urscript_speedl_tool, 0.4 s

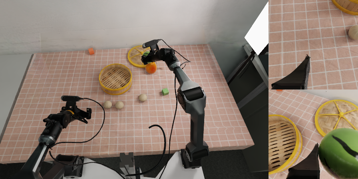R 76 737 695, -35 74 57, 88 4 48, 75. L -296 777 356, 5 82 57, 100 0 -8, 99. Camera 912, -1 85 53, 100 1 0

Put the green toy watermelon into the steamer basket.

speedl(in_tool([0.051, -0.233, 0.106, 0.14, 0.25, -0.16]), a=5) # right
rq_move(83) # right
speedl(in_tool([0.000, 0.000, 0.000, 0.00, 0.00, 0.00]), a=5) # left
rq_move(0) # left
